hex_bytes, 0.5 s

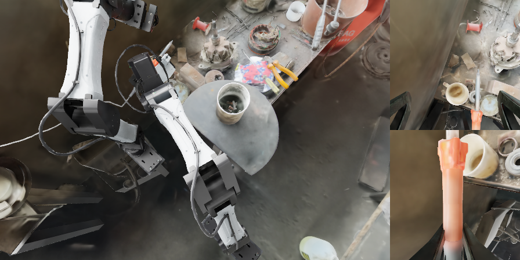R -174 676 386, -38 69 62, 61 69 -39, 18. L -161 543 524, 25 79 55, 92 -1 -40, 98. Camera 849, 0 96 29, 100 0 0

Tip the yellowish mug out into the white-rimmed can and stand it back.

8A875BAD48AB85686EF557FB8047FF800800800000
